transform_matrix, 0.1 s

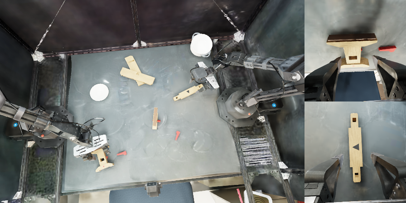R 119 -259 58, -20 54 -82, 93 36 1, 54. L -166 225 41, -35 -19 -92, 27 -96 9, 62. Camera -222 -22 923, 31 -2 -95, -10 -99 -2
right matrix: -0.298 0.934 -0.196 0.119 0.759 0.356 0.545 -0.259 0.579 0.014 -0.815 0.058; gripper: 0.054
left matrix: 0.898 0.272 -0.346 -0.166 0.217 -0.958 -0.189 0.225 -0.383 0.094 -0.919 0.041; gripper: 0.062

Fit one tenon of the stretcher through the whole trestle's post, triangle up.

right matrix: -0.300 0.933 -0.197 0.120 0.758 0.359 0.544 -0.258 0.579 0.013 -0.815 0.058
left matrix: 0.903 0.256 -0.346 -0.170 0.202 -0.962 -0.185 0.229 -0.380 0.098 -0.920 0.030; gripper: 0.063
